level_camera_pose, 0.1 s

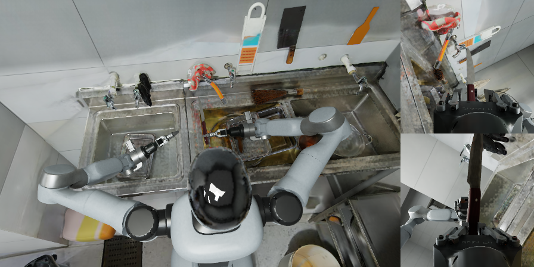R 0 979 598, -99 7 -11, 1 88 47, 17. L -139 964 610, 85 -19 49, 7 -88 -47, 44. Camera 1263, -2 85 53, 100 2 0
R500745399401507489501588547017 L465741402585481549507412453044

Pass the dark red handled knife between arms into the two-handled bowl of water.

R509744400401512493507587548000 L460742400585481550508412453045
